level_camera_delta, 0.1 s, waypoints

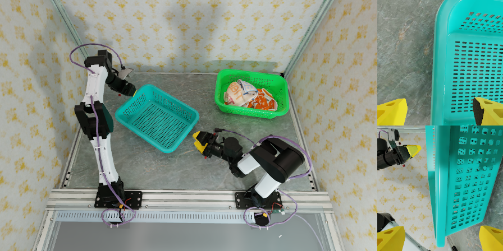R 36 850 411, -84 15 51, 13 99 -7, 67. L -298 812 657, 34 92 19, 84 -21 -50, 60. Camera 956, 0 87 50, 100 0 0

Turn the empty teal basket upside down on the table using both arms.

R485505510500500500501 L500499499501499500501
